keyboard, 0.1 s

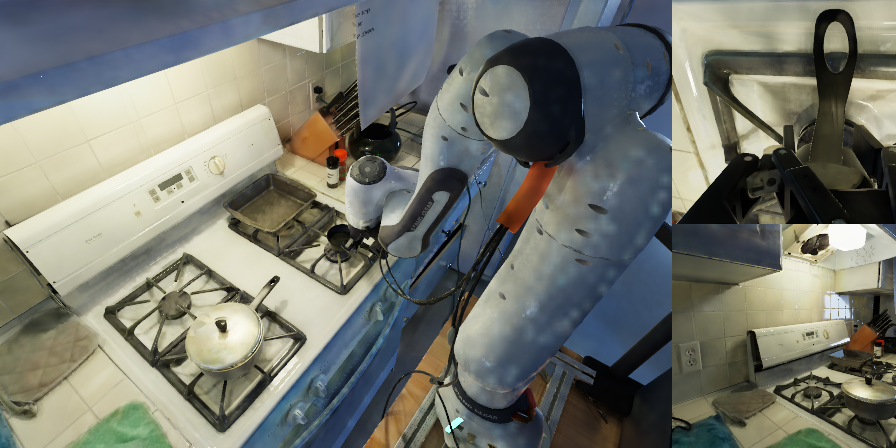R 68 716 694, 2 94 35, -62 28 -73, 49. Camera 780, 0 68 73, 100 0 0

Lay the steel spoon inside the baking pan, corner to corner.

> d3 r18 s3 x1
